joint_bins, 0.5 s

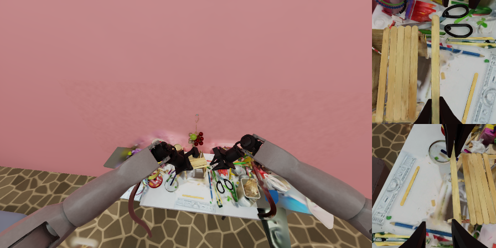R joints -37 -47 52 100 -12 -18 66, 518 -75 171, -9 69 -72, 98 20 8, 26. L joints 34 44 -52 -106 16 46 47, 519 37 154, 11 -60 -79, -98 -20 1, 8. Torso joints -485. Base. Camera 157 58 755, 76 0 -65, 1 -100 0

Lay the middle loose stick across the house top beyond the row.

130 128 127 128 127 132 125 74 127 131 127 118 129 132 124 13 128 128 128 128
